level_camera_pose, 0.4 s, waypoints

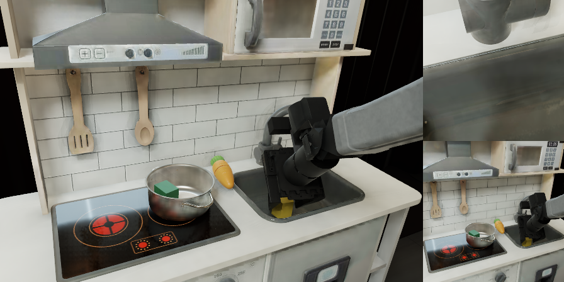R 168 394 579, -13 73 68, 98 0 18, 56. Camera 421, 2 41 91, 100 -5 0
R542599395487573568598500518056

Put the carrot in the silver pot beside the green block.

R540571389477568569595501531056
